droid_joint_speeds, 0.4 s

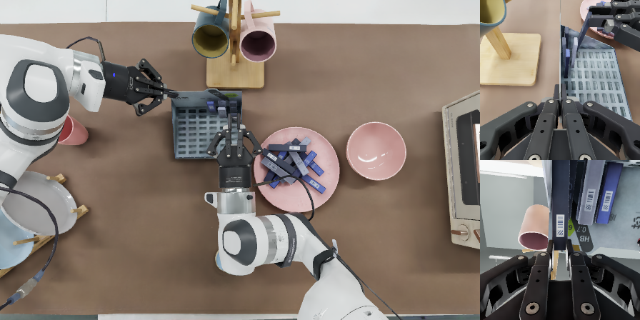R joints 45 27 1 -116 -129 113 -33, 622 10 129, 100 1 2, -1 100 -9, 18. L joints -1 29 -12 -91 -52 116 108, 683 158 132, 1 -77 -63, -100 -1 0, 3. Camera 439 -1 854, 12 0 -99, -1 -100 0

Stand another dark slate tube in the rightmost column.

[0.02, -0.01, -0.03, -0.01, 0.00, 0.02, 0.02, 1.00, 0.00, 0.00, 0.00, 0.00, 0.00, 0.00, 0.00, 1.00]
